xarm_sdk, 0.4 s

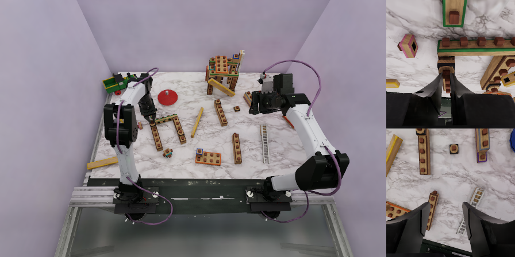R 345 -250 210, 59 21 -78, 24 -97 -9, 61. L 368 261 72, 2 -1 -100, 31 -95 2, 12. Camera -161 69 939, 48 -3 -87, -1 -100 2
right.set_servo_cartesian([344.5, -249.7, 210.4, -173.8, -38.2, 10.0])
right.set_gripper_position(595)
left.set_servo_cartesian([368.3, 261.1, 71.9, 179.0, -1.2, 18.2])
left.set_gripper_position(122)

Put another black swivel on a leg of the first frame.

right.set_servo_cartesian([344.4, -249.5, 210.3, -173.7, -38.2, 10.0])
right.set_gripper_position(593)
left.set_servo_cartesian([365.6, 264.5, 47.3, 180.7, 0.2, 18.2])
left.set_gripper_position(0)
